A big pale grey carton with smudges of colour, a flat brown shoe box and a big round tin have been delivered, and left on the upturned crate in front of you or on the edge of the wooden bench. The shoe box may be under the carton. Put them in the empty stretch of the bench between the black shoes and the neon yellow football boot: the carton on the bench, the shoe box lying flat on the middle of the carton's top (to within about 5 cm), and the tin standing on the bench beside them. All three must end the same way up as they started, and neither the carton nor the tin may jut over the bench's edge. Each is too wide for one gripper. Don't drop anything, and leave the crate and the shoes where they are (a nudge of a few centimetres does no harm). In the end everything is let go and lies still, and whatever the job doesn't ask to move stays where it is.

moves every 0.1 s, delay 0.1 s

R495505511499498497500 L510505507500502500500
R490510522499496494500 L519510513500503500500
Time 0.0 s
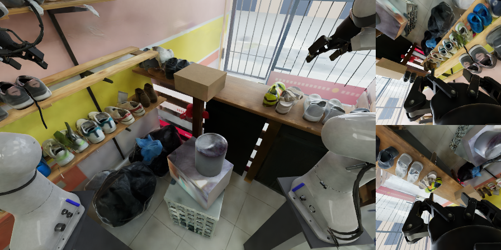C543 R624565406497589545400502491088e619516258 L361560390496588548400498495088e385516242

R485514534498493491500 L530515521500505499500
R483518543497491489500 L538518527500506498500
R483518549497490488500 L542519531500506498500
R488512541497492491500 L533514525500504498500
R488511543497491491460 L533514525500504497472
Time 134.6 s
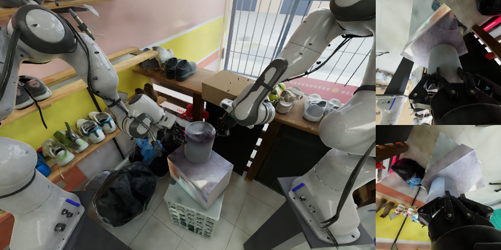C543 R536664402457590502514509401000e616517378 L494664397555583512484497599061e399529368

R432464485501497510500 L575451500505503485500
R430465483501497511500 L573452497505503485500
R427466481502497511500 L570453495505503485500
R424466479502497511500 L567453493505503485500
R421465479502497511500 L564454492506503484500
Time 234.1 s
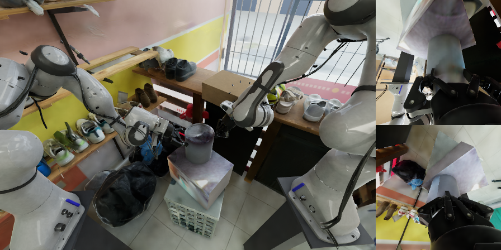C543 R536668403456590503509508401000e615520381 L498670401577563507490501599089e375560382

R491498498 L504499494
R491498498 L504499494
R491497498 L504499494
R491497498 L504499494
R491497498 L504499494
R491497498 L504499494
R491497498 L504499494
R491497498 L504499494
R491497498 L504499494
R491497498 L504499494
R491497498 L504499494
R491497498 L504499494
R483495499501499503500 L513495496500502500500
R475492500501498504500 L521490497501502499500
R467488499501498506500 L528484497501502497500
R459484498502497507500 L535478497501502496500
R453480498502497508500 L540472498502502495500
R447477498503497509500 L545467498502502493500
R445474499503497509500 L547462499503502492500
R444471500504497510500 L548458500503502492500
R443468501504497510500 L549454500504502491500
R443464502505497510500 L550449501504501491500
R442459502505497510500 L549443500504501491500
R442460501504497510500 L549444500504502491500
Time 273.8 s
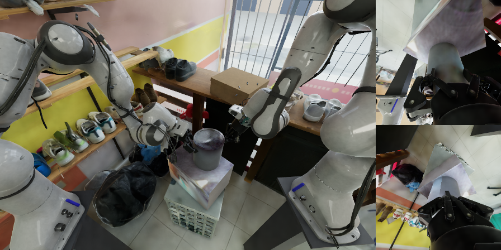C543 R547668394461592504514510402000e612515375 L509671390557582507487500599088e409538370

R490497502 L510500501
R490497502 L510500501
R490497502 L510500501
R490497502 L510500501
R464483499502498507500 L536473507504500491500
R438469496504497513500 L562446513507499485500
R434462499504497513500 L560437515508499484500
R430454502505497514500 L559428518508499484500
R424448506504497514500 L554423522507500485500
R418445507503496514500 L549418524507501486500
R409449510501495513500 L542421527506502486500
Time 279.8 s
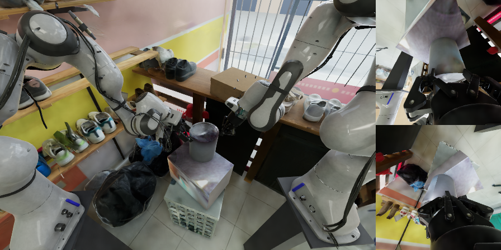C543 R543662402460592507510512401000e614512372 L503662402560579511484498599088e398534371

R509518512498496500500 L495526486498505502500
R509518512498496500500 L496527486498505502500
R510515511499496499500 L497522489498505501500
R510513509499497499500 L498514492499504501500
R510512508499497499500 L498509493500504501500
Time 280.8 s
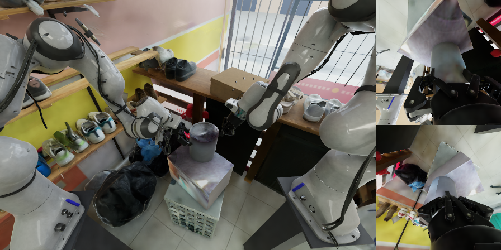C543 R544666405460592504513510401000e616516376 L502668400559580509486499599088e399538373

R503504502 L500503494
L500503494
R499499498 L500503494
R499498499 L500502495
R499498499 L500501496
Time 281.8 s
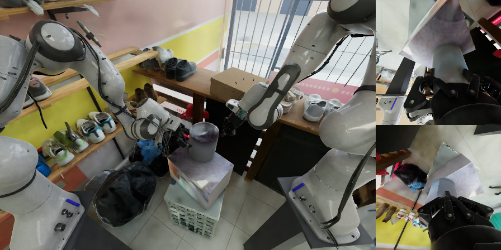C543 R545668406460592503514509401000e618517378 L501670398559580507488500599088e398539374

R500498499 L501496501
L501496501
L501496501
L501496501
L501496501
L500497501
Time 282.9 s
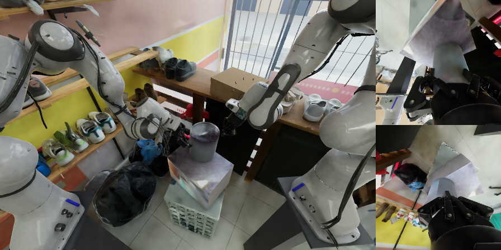C543 R545667406461592503514510401000e618517377 L502669398559580506489500599088e398539374

L499499501
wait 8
R498500502 L498500503501499501500
R497501503501500501500 L497501506
R496501505 L495502508501498501500
R495501507 L494503511501497502500
R495501509 L493504513501497502500
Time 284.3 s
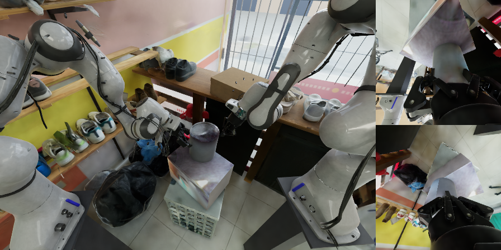C543 R545667405461592503513509401000e617517377 L501669398559580507489500599088e398539374

R495501509 L493504513501497502500
R496502508 L494504512501497502500
R496502506 L494504511500497502500
R497503505 L494504510500497502500
R497503505 L494504509500498502500
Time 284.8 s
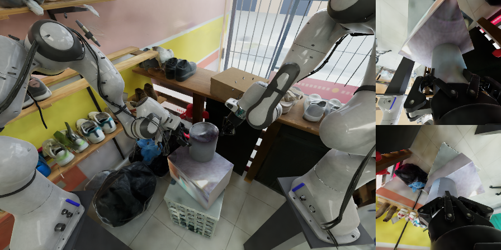C543 R545667407460592504513510401000e617517377 L501669400559580508488500599088e398539374

R497503505 L494505507500498502500
R497503504 L494505506500498502500
R498503503 L494506504
R499504501 L496505502
R500504500 L498502500
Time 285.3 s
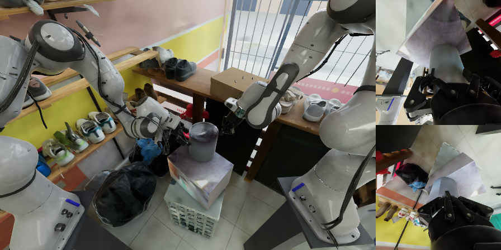C543 R544667408460592505513511401000e617517378 L500670402559581509487499599088e398539374

R500503500
hold
hold
hold
hold
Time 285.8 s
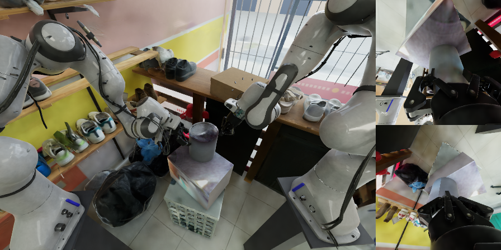C543 R544668408460592504513510401000e617518379 L500670402558581509486499599088e399539374

hold
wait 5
R500498499 L502501498499500500500
R499497499500499501500 L505502498498500500500
R496497499 L509502499
R493497498 L511501501
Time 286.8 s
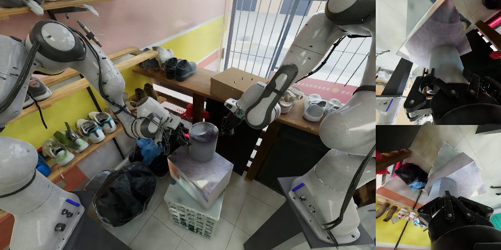C543 R544668408460592504514510401000e617518379 L500671401558581508486500599088e399539373

R490497498 L513501503
R488497497 L514501504
R486498498 L514502505
R487498498 L515501504
R490498499 L514501503
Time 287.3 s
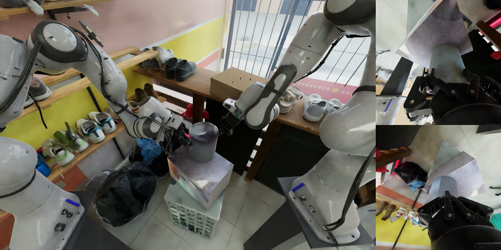C543 R542667407460591504515511402000e616518379 L502671402557582508485500599088e400539373

R492498499 L513501501
R492498499 L513500501
R492498499 L513500500
R492498499 L512500500
R492498499 L512500499
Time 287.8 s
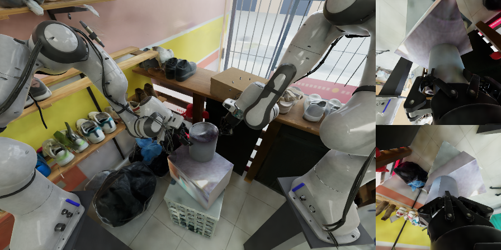C543 R542667407460591504515511402000e616518379 L502671402557582508485501599088e401539373

R491498499 L511500499
R491498499 L511500498
R491498499 L511500498
R492498499 L512500498
R492498499 L512499498
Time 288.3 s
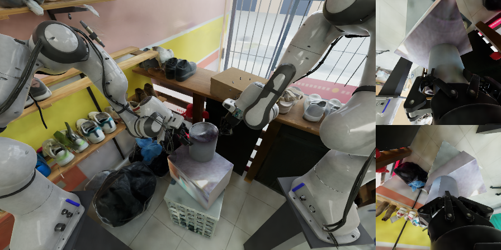C543 R541668407460592504515511402000e615518379 L502671403557582508485501599088e401539373

R492498499 L512499498
R492498499 L512499498
R473492495500499504500 L526489500501502495500
R454486491500498508500 L540479501503502491500
R436480486501497512500 L555470502504502489500
R419474482501496515500 L570460503505502486500
R412472479501495516500 L576457503505503485500
R500500500500500500500 L500500500500500500500
R500500500 L500500500500500500500
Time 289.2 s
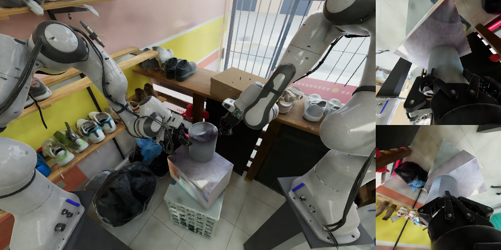C543 R541667407459591504514511402000e615518379 L501672403556583508483502599088e401539373

hold
L496501501
L495501501
L495501501
R502500500 L490501500
R504500500 L486501500
R505500500 L483501499
R507500500 L482500498
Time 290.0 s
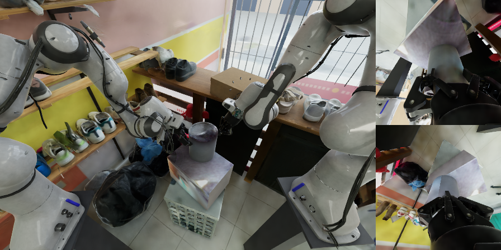C543 R541667407459591504514511402000e615518379 L501672403556583508483501599088e402539373

R508500500 L483499497
R509500499499502500500 L489497498502504494500
R510501498498504499500 L494495500503507488500
R511501497496506499500 L498494502505509482500
R512501495496508499500 L501496505505509478500
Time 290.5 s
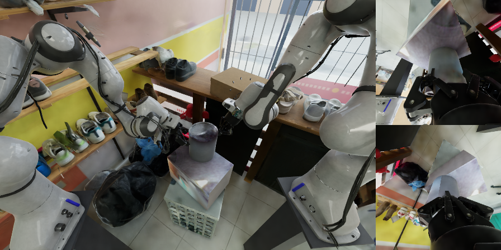C543 R541667408459591504513510401000e615518379 L498672403558581506486502599088e396540375

R512501495496506499500 L503498505505506482500
R512501495497504499500 L505498504504503486500
R511500496498503499500 L509496504504501490500
R511500496498503499500 L511493503504501493500
R511500496498502499500 L511491505504501494500
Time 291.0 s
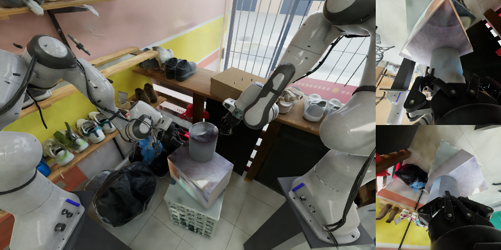C543 R541667407460591504509508401000e615518379 L496673402568573503492503600088e381552380

R511500496 L507492506504501495500
R510500497 L504495505503500496500
R508499498 L500499503502500497500
R505499499
R503499499
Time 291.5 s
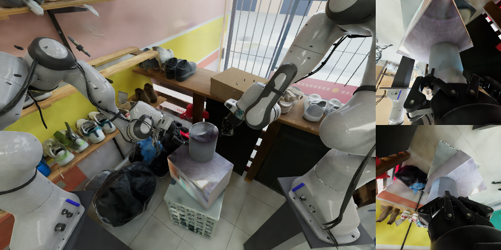C543 R544668406460591503506507400000e617518378 L498671404571570505493500600088e380554381

hold
hold
hold
hold
hold
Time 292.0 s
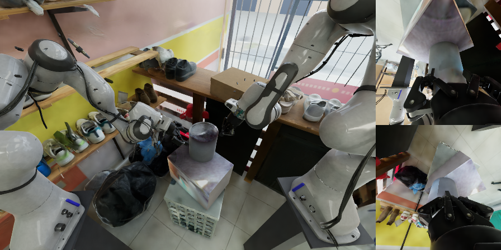C543 R544667406460592503507507400000e617517378 L498671404572569505493500600088e378556381

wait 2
R497501501 L505500500
R495501501 L509499500499500502500
R495501501 L511499500
R491501501 L513500500
R489501501 L512501500
R487501501 L511501501498499502500
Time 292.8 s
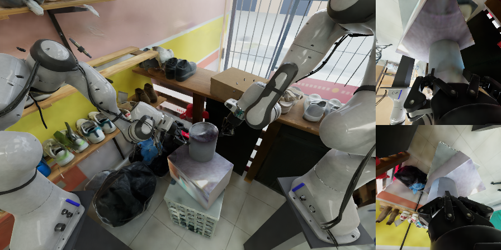C543 R544667406460592503508507401000e617517378 L501670404573569505494499600088e380556381

R486501503 L510502501498499502500
R486501504 L510502501497499502500
R487501505 L510503500497499502500
R489502505 L510503499497499502500
R489502505 L510503498497499502500
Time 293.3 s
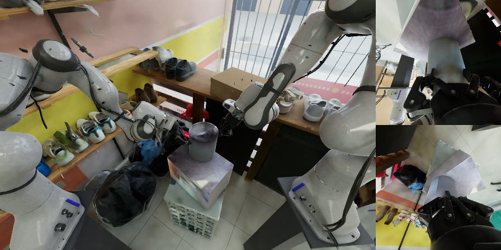C543 R541667405461592503508507401000e615517378 L503670405572569506494498600088e382556381

R489502505 L509503497497499502500
R489501504 L509503496497499502500
R489501504 L509503496497499502500
R489501504 L509503496497500502500
R489500503 L508502495
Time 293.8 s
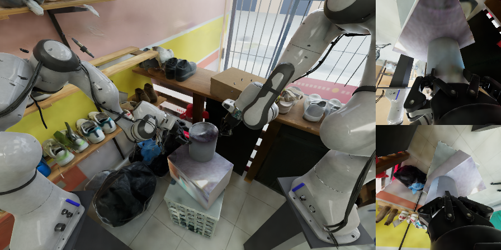C543 R541668405462592503508506401000e614517378 L503670405572569506493499600088e383556381

R489500502 L508501495
R490499502 L508501495
R490499502 L508501495
R489499502 L508501495
R489499502 L508501495
R489499502 L508501495
R489499502 L508501495
R490499502 L508501495
R490499502 L508501495
R465485504503500507500 L529477498501501496500
R441470507505499513500 L550454501502501491500
R440463506506499513500 L552444500503501490500
R439455506506499514500 L555435500503500490500
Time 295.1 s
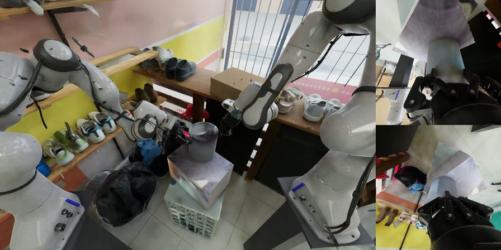C543 R541668406462592503507507400000e614517377 L503670406572570506493499600088e384554381

R445453498504498513500 L559432493503500491500
R450453488502496512500 L564430485502499492500
R456460476500495511500 L570435474502498493500
R459466467499493510500 L573440467502498494500
R457470462499493510500 L571445462503497495500
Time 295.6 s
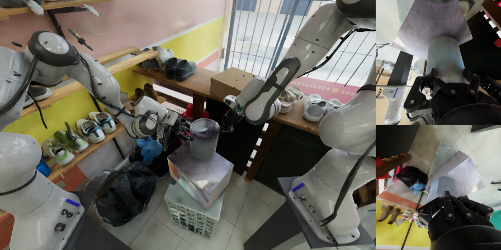C543 R544662406462593503507506400000e618513374 L506664405570571508491499600088e387548379

R452473460499493510500 L567449462503497495500
R444473461500493510500 L559451463504497495500
R438473461501493511500 L553452464504497495500
R428471463502493512500 L543453466504497495500
R420471464502494512500 L536454467504498496500
